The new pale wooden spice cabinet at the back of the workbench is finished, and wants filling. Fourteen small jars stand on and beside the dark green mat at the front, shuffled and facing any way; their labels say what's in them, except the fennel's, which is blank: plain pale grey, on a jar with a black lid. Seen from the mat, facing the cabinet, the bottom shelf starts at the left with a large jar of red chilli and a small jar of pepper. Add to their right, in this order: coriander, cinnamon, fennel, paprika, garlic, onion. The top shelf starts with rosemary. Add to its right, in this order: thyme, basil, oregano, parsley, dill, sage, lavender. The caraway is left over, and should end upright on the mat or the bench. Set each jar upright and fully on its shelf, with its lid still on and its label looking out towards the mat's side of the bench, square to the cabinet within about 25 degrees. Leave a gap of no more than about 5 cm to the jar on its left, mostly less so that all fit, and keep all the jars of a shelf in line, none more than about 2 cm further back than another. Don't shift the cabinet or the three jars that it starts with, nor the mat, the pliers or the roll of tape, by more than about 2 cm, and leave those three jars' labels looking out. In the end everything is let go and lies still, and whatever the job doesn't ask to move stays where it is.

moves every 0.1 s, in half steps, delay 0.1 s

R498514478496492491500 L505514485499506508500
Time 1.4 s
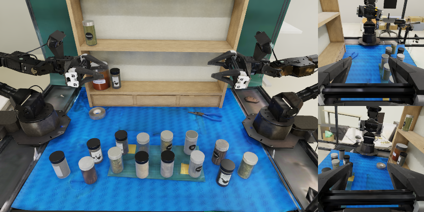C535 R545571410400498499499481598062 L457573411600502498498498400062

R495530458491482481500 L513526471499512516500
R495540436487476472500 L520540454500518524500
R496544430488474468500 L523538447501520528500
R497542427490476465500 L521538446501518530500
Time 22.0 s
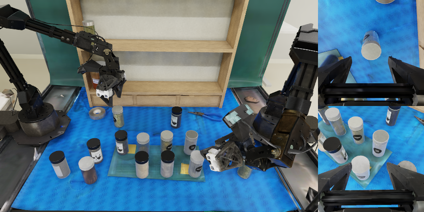C535 R541614361447552567578498563061 L458613424501600501530499595061

R510500478519488517500 L510474500501500494500
R508498478519490517500 L508474501501502494500
R510500476521488517500 L508474501501502494500
R507500483514492512500 L510478500501502494500
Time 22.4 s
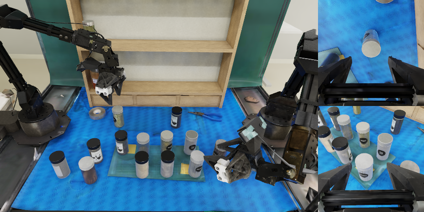C535 R543614357438539568573498568061 L458610424502600501530498595061

R505500485510494510500 L510480500
R508500486510494512500 L508480501500500498500
R507500483511492514500 L508478501500500500500
R509498480513492514500 L508478501500502500500
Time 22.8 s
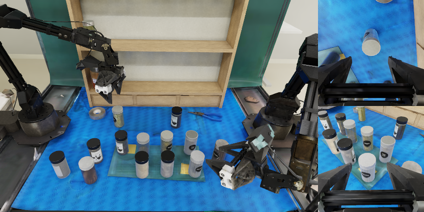C535 R543614355433531567571499571061 L458609424501600501530499595061

R509500482512492512500 L509482503500500502500
R506500489507496507500 L508488501
R505500493 L509490503
R504498497 L508492501
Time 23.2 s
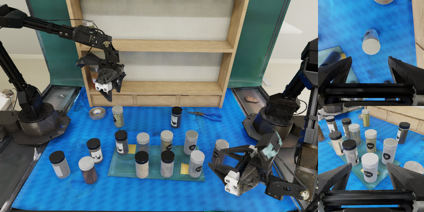C535 R544614353430525567569498573061 L458607424500600501530499595061

R504498497 L508494501
R504498497 L508494501
R504500497 L508496501
L504498499
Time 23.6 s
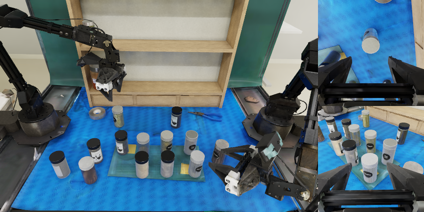C535 R544614353430524567569498573061 L459606424500600501530499595061

hold
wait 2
R484510511
R470520524500498502500
R456536540
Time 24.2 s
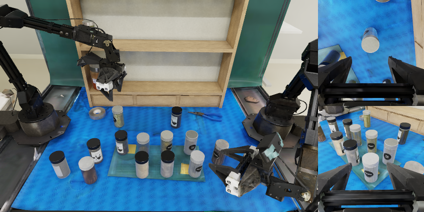C535 R543615353428523566567499574061 L459606424500600501530499595061

R454544549502500500500
R461542543
R471538533
R480536526500498498500
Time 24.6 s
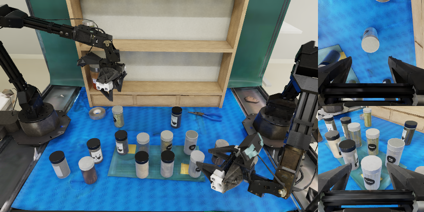C535 R536622360428523566567500574061 L459606424500600501530499595061

R486534523
R487528521
R491520518
R493518516
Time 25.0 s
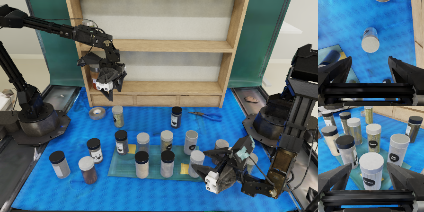C535 R534626362427523564566500575061 L459606424500600501530499595061

R494518513
R497518515
R497518515
R497520515
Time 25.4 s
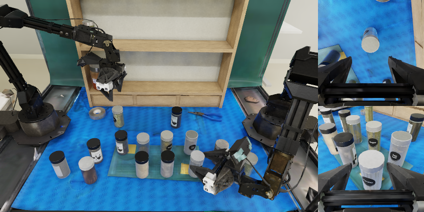C535 R533629362427523564566500575061 L459606424500600501530499595061

R496514513
R498510513
R498504511
R500504510
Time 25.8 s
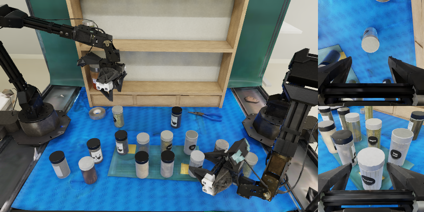C535 R533630363427523564566500575061 L459606424500600501530499595061

R500504510
R500504510
R499502508
R499502506
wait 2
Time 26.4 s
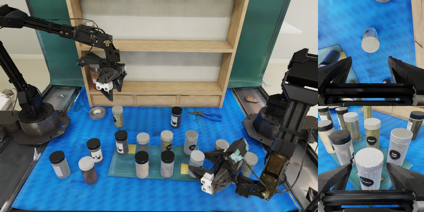C535 R533631364427523565566499575061 L459606424500600501530499595061

hold
hold
R500498500500500498470
R500500500500500498470
R500500500500500500483
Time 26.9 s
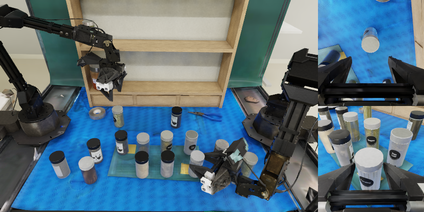C535 R533631364428524565566499575040 L459606424500600501530499595061

R502498500500500500492
R500498500502500500492
R500498500502500500492
R500472500
R498448500
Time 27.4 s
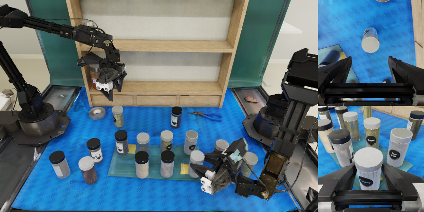C535 R533631364428524565566497575040 L459606424500600501530499595061

R490412510496506503490
R481392522494510503490
R469388542491516506490
R461390554489520506490
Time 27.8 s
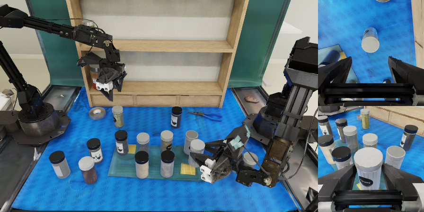C535 R531616368431525568570497572040 L459606424500600501530499595061

R470424536489514506490
R484458511493506505490
R493482493497500505490
R496486489
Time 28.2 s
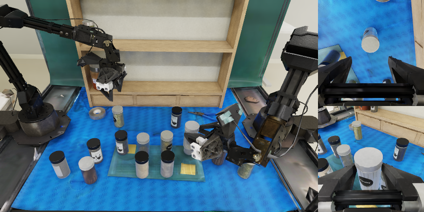C535 R527608374436526572575500566040 L459606424500600501530499595061

R496486487
R496488487497498505490
R496490489
R497492492
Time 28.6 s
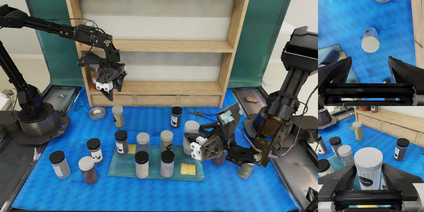C535 R527607373436526572575501566040 L459606424501600501530499595061

R497494496
hold
hold
hold
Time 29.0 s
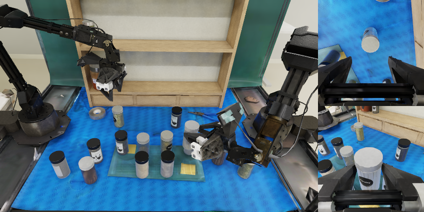C535 R527606373435525572574502567040 L459606424501600501530499595061

hold
R498480513500502498490
R494460523500504498490
R487446555501510496490
R480442583503516493490
R477442601503522491490
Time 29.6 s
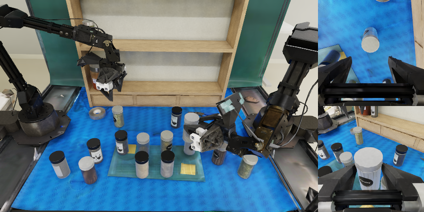C535 R525598379438527574577500564040 L459606424501600501530499595061

R479442609505522493490
R480442605503520493490
R479438601501518496490
R479438599500518498490
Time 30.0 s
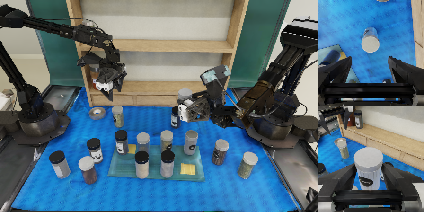C535 R522587397449528581584495554040 L459606424501600501530499595061

R477438598500516498490
R477438598502516498490
R477440600502516500490
R477440601502514500490
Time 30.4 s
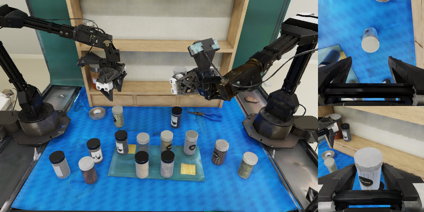C535 R518576414458528586589493546040 L459606424501600501530499595061

R477440601502512500490
R479436599500510502490
R481432597501508506490
R481430597501506508490
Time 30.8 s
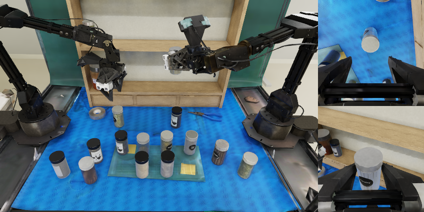C535 R515565431464528589592494539040 L459606424501600501530499595061

R481430597502506510490
R480444591503504508490
R478456585503502506490
R478468573503502506490
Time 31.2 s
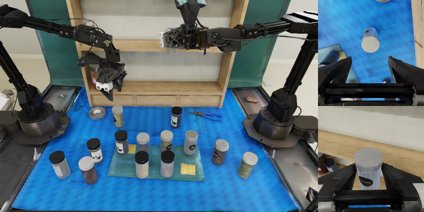C535 R513554447466525591593497536040 L459606424501600501530499595061

R474484572
R471500568
R470510558
R475512551
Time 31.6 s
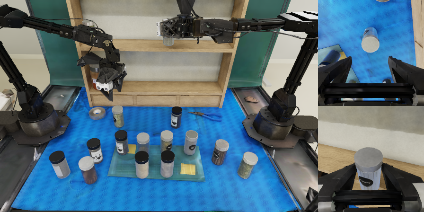C535 R510551458466524591594500535040 L459606424501600501530499595061

R475512541
R478512534
R480514526
R483516521
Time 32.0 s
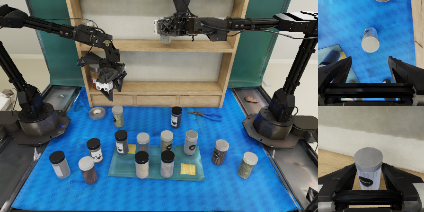C535 R508552464466524591594500535040 L459606424501600501530499595061

R485520519
R485520519
R487518517
R488522512
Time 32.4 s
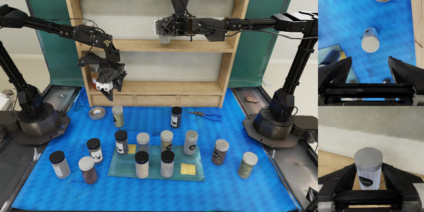C535 R507553466466524591593499535040 L459606424501600501530499595061

R489526506
R491526508
R491526506
R493526505
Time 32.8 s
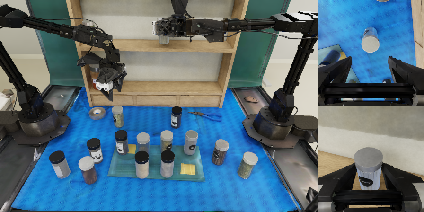C535 R507554466465523591593500535040 L459606424501600501530499595061

R493524505
R493522505
R493522507
R495516505
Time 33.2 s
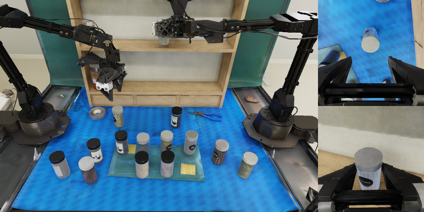C535 R506555466465523591593499536040 L459606424501600501530499595061

R496510503
R498504500
hold
hold
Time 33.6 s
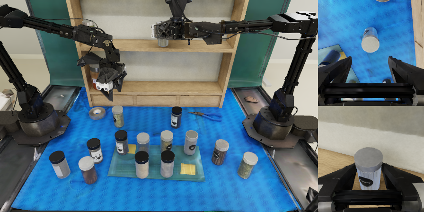C535 R506556466466524591593499536040 L459606424501600501530499595061

hold
R500500502500500500514
R500500500500498500514
R502500500500500500510
hold
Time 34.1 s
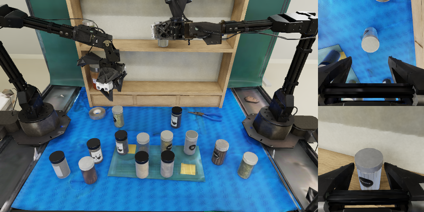C535 R506556467465524591593498536053 L459606424501600501530499595061

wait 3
R508498476 L516500499504510499500
R518494450 L532502496510518500500
R524496427496500501500 L543506492513522502500
R525500414492500501500 L543508490513524502500
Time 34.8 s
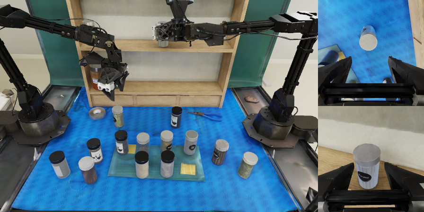C535 R508557461467524591594498535053 L463606424501600506537495593061

R527506420492500501500 L537508493513520502500
R526522428488502500500 L537508493513520502500
R527536432486504500500 L537508493514520502500
R527544434484506499500 L537506491514520502500
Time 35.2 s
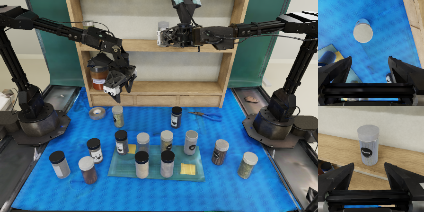C535 R513560448468530590594501533053 L469608423501599513547488588061

R527548434484506499500 L537506491514520502500
R527550434481508497500 L535506494513522502500
R529550436481508497500 L535506494512522500500
R529552436483506497500 L533506494514520500500
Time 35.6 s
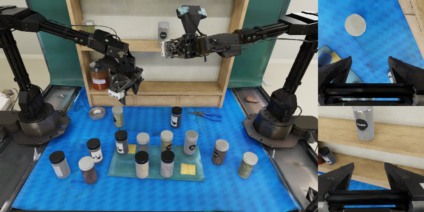C535 R518568437473540588596504528053 L475609422502598521557482580061

R529554434483506497500 L533504492514520500500
R529552434483506497500 L533504492514520502500
R529552432483506497500 L533504492514522502500
R528552430483508497500 L532504494514522502500
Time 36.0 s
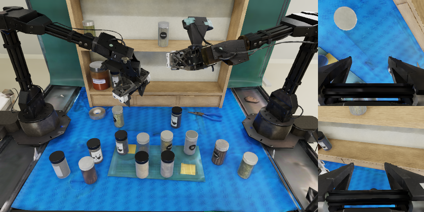C535 R523576427477549584597507522053 L480610420504596528565476572061

R528554430483508495500 L529504493514520500500
R528554430483508495500 L532504494514520500500
R528554430481508497500 L532502494516522501500
R530552430483508497500 L532502494516524501500
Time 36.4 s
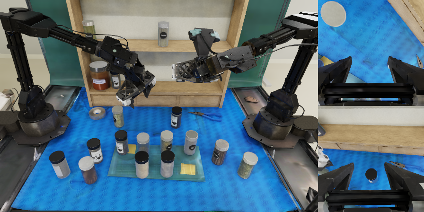C535 R528584415482558579598510515053 L485610419507593536573471562061

R530550430483510497500 L531502492518526501500
R532550427483510495500 L532502494521526502500
R531548432483510495500 L533500494521526502500
R531548432481512497500 L533500494523530502500
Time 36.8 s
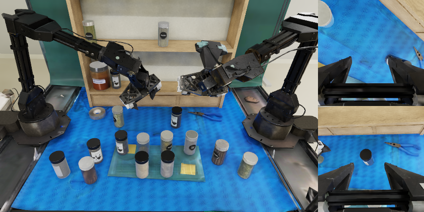C535 R533592404487567573599511507053 L489611418511589545581466548061

R530548430481516497500 L535500492523532502500
R524538443485512497500 L528498495519526503500
R523536445485514497500 L529498493521528502500
R524538441484520499500 L533500494527534503500
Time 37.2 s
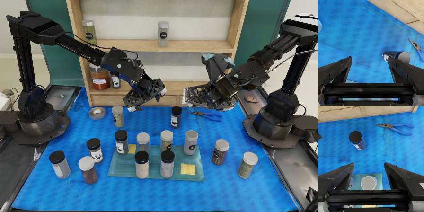C535 R538599394494574567599511496053 L494612418517583553588463531061

R526538439483522497500 L537500491529538505500
R526534441483524497500 L535500490532540507500
R523532447485524497500 L533498492532538509500
R522530451485524497500 L532498494532538509500
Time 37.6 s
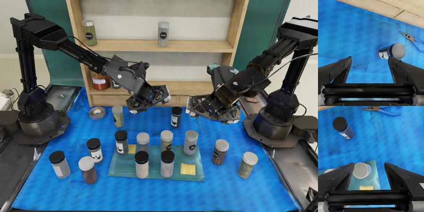C535 R542605386504580560597510480053 L499613416526574562593463504061

R520526454487524496500 L530498495532538509500
R519524456489524496500 L530498495532538509500
R519522458489524496500 L526500497532538511500
R517520460489524496500 L524500498532538511500
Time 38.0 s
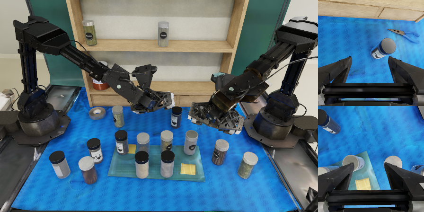C535 R545609380514583553593508463053 L504612415537563568593469478061

R516518463491524495500 L524500496532538511500
R516518463491522495500 L523500494533538513500
R510512474493514495500 L513500494524526508500
R510510476495514495500 L511500494522524508500
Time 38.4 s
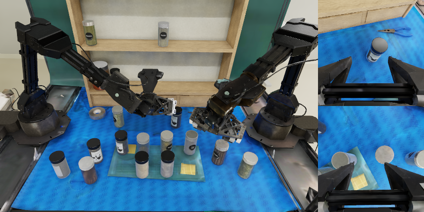C535 R547612375522585547587505451053 L508612415547554570588480456061

R510510476495516495500 L513500494522524508500
R510510476495516495500 L513500494522524508500
R505506483495510497500 L507502495513516506500
R505506485497510496500 L507502495513516506500
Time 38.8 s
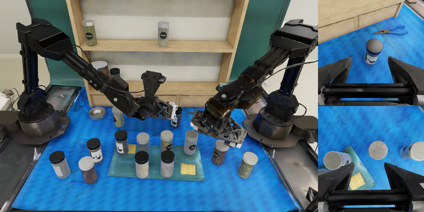C535 R548613372527586544583503444053 L510612414553549569583487445061

R505506483497514496500 L507500495516518507500
R506506479495516497500 L507502495518520509500
R505506481495514497500 L509500492517520507500
R503504485495510497500 L505502493513512506500
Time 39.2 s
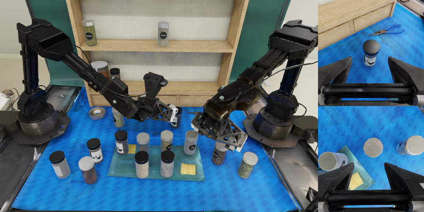C535 R549614370530586541578502438053 L512613414558545568578495437061

R501502492497506496500 L501500494507508503500
R501500494 L499500496
R499500496
R501500494 L498496498
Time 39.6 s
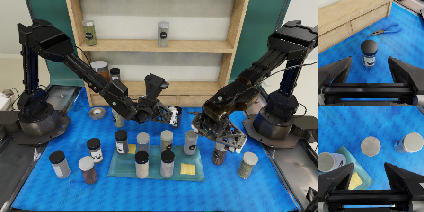C535 R549614370532586540577501436053 L512613413559544567576497435061

R501500494 L498498498
R499500496 L500496498
L500496498
L500494498
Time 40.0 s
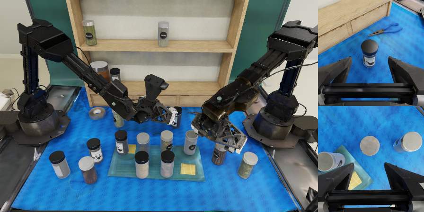C535 R549614369532586539577500436053 L512613413559544567576498435061

L500494498
L500496498
L500496502
L500496502
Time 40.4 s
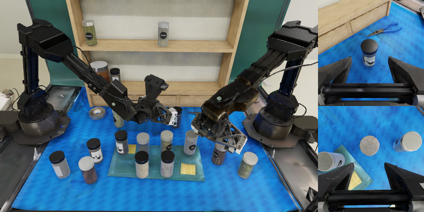C535 R549614369533586539576500436053 L512613413560544567575499434061

L500496502
L500496500
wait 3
R508514509500498500509 L513510516
R515530518500498500509 L525518528
R526548530500500500505 L538536544500496500500
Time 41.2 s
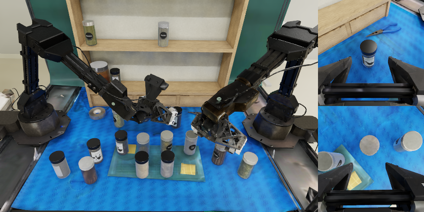C535 R550617370533586539577500436061 L513613414561544566574498433061

R526550534 L542550555
R526542530 L537546550
R520536523 L529546538
R518532519 L523542526
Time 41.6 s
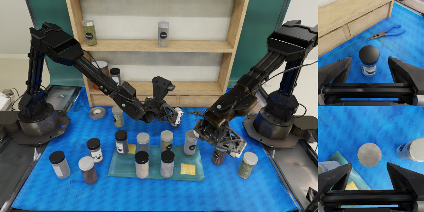C535 R554625374533586538577500436061 L519619421559543568576499435061

R515528518 L518540521
R515524514 L516534520
R512516512 L513526516
R510516510 L510524512
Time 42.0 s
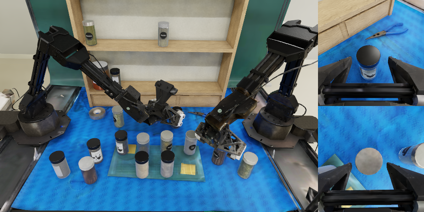C535 R555629375532587538577500436061 L521624423560544567575499434061

R510516510 L508524513
R510518510 L508524513
R510520512 L508524513
R512520512 L509524515
